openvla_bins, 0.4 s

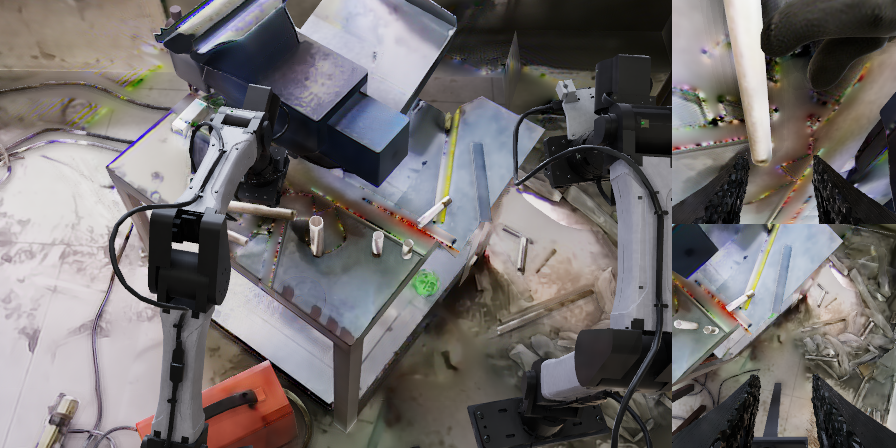R 323 -81 990, -7 8 99, 99 -13 8, 38. L -113 -57 1257, 14 36 92, 19 -93 33, 45. Camera 1106, 0 -52 -85

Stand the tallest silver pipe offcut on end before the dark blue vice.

128 128 128 128 128 128 104 128 127 128 129 128 128 125
